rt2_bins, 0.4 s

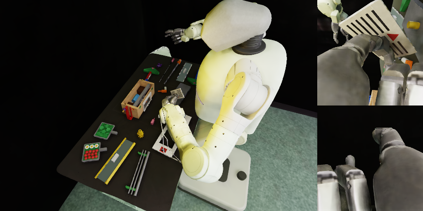R 501 -461 269, 92 38 -5, -20 59 78, 48, tips -36 -68 203, -33 -124 202, -15 -76 100, 4 -80 92, 22 -87 79. L 291 -19 125, -34 -94 -4, 61 -19 -77, 12, tips -29 94 190, -30 113 190, -12 79 98, 5 80 91, 24 86 80. Camera 148 690 863, 22 -61 -76, -94 -34 0

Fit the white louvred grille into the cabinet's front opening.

0 128 128 128 128 128 128 127 128 128 128 128 128 128 128 128 128 128 128 128 128 128 128 140 135 145 94 201 163 255 128 128 128 128 128 128 128 128 128 128 128 128 128 128 128
